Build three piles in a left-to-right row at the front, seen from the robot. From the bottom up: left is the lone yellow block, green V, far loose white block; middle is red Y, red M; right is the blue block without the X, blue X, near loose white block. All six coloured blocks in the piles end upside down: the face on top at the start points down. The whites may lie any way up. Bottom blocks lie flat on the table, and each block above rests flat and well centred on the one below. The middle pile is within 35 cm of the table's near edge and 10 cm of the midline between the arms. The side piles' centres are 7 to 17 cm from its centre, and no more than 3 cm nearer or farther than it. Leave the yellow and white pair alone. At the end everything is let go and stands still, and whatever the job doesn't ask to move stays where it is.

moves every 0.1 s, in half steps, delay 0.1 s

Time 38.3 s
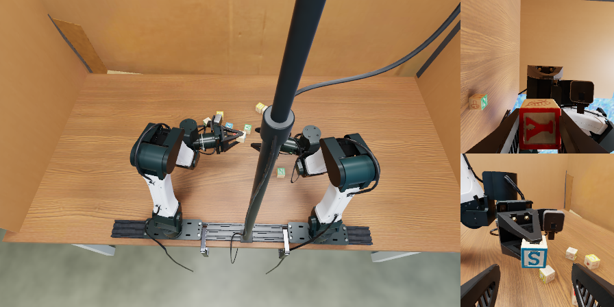C561 R518691372404501528528501596062 L508693374599501515501400505029

L500482500507500500490
L500482500508500498490
L500480500510500499490
R500502496 L500480500510500499490
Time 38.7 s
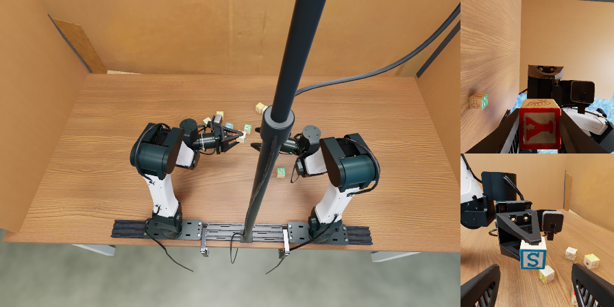C561 R518691372404501529529501596062 L508693374599501515501400505029

R500502496 L500482500507500500490
R500502496 L500482500508500498490
R500502496 L500480500510500499490
R500502496 L500480500508500498490
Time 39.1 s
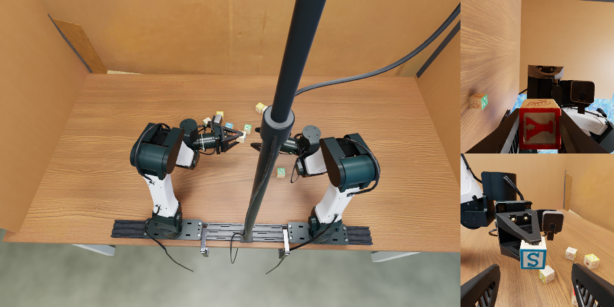C561 R518691372404501529529501596062 L508693374599501515501400505029

L500482500507500500490
L500482500507500500490
L500482500507500500490
L500480500510500499490
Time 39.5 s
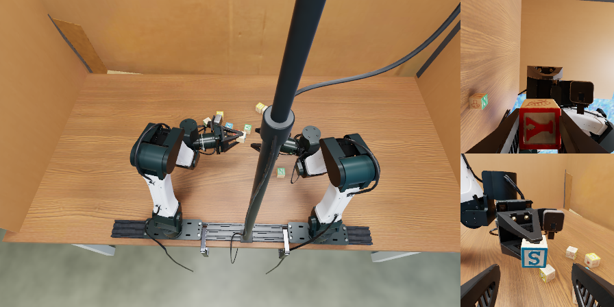C561 R518691371404501529529502596062 L508694374599502515501400506029

L500480500510500499490
R492504502 L500490500506500499490
R482508503497500501500 L502500501503500499490
R471514508
R467516515493502500500
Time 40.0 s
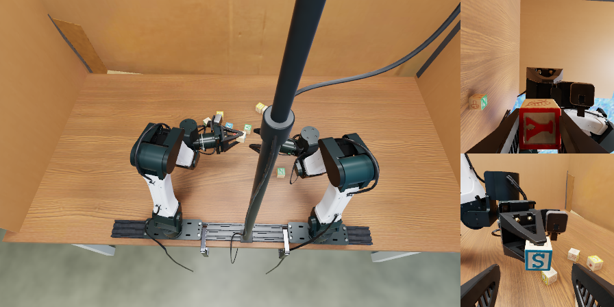C561 R515692370404501527527502596062 L508694374599501515501400505029

R470510519
R475502525 L500496500
R479498527 L500496500
R484496525 L500496500
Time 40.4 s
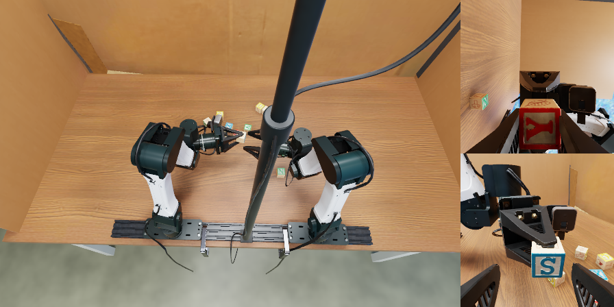C561 R511694371404502527527505596062 L508694374599501515501400506029

R484496523 L500496500
R484494523 L500496500
R481496523 L500496500
R484494523 L500496500
